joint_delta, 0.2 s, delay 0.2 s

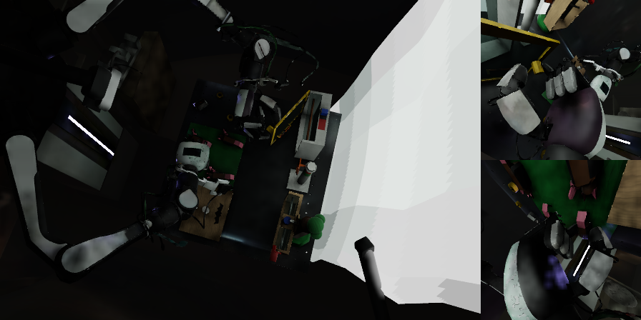R joints -30 -70 65 -99 47 11, 291 -37 19, -41 -3 -91, 6 -100 0, 23, tips 20 96 72, 20 48 77, 16 74 8, 35 72 0, 52 73 -14. L joints 36 -66 92 81 -68 88, 515 125 98, 66 -25 -71, -37 -93 -2, 34, tips 33 -99 69, 30 -38 71, 21 -72 11, 36 -69 -3, 50 -67 -14. Camera 531 -268 1162, -7 25 -97, 97 26 0

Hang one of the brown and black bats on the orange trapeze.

R500500500500500500477 L405590381603533344506i500499500
